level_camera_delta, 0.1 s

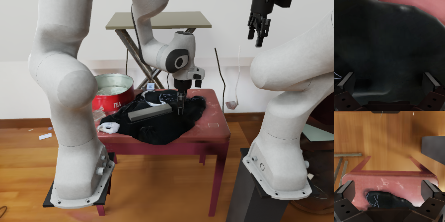R 339 275 902, -1 100 3, 3 3 -100, 85. L 65 563 875, 0 100 0, -16 0 -99, 84. Camera 584, 0 55 83, 100 0 0

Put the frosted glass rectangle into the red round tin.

L500501500500500500501
